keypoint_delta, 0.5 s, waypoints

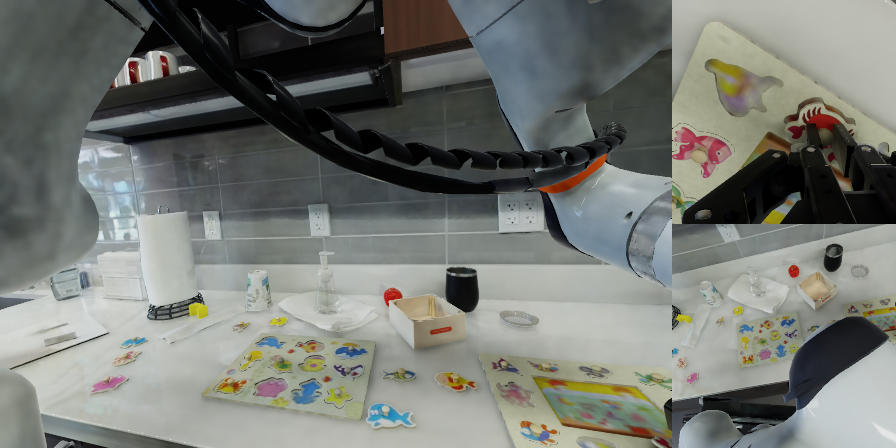R 399 321 289, 1 98 20, -96 7 -28, 12. Camera 352, -1 11 99, 100 7 0

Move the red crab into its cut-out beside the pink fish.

R501503495491501497510500503
